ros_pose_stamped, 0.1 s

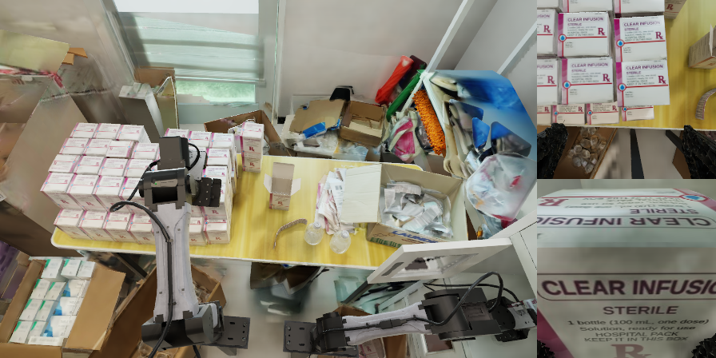R 99 -743 13, 22 -95 -22, -97 -23 0, 65. L 276 203 301, 47 2 -88, 1 -100 -2, 92. Camera -107 10 970, 55 2 -84, 7 -100 2
right_pose: {position: {x: 0.0994, y: -0.7426, z: 0.0134}, orientation: {x: 0.611, y: -0.486, z: 0.490, w: 0.389}}
right_gripper: {position: 0.0649}
left_pose: {position: {x: 0.2765, y: 0.2034, z: 0.3009}, orientation: {x: -0.970, y: -0.005, z: -0.244, w: 0.009}}
left_gripper: {position: 0.0919}

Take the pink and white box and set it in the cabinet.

right_pose: {position: {x: 0.0908, y: -0.7468, z: 0.0125}, orientation: {x: 0.590, y: -0.502, z: 0.481, w: 0.411}}
right_gripper: {position: 0.0629}
left_pose: {position: {x: 0.2764, y: 0.2033, z: 0.3009}, orientation: {x: -0.970, y: -0.005, z: -0.243, w: 0.009}}
left_gripper: {position: 0.0917}
